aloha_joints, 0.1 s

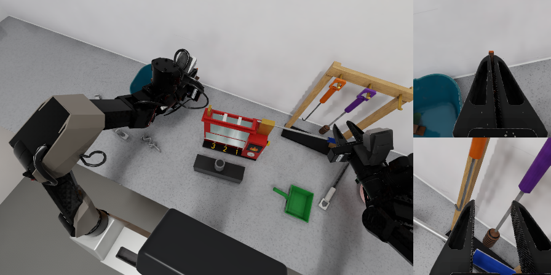R joints 5 104 -59 -43 23 -21, 501 -220 272, 85 50 -17, 53 -81 25, 33. L joints -18 105 -68 -26 14 6, 512 226 263, 96 -2 -29, -9 -97 -22, 4. Camera 128 4 727, 38 18 -91, 42 -91 0
[-0.323, 1.840, -1.191, -0.445, 0.242, 0.109, 0.04, 0.088, 1.820, -1.035, -0.743, 0.397, -0.364, 0.33]

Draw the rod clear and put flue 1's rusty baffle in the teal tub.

[-0.220, 1.855, -1.151, -0.496, 0.144, 0.137, 0.00, 0.189, 1.830, -1.060, -0.756, 0.211, -0.228, 0.34]
